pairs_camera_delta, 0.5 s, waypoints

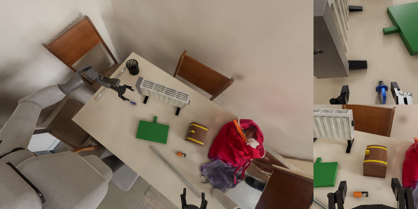R 163 389 520, 20 -82 53, 98 19 -8, 72. L -183 -66 818, 79 44 44, -35 90 -26, 69. Camera 871, 0 -27 -96

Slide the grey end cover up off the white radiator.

L: position x=+40 y=-86 z=-80 rotation rx=-2.1 ry=+6.9 rz=-2.4 grip=+3
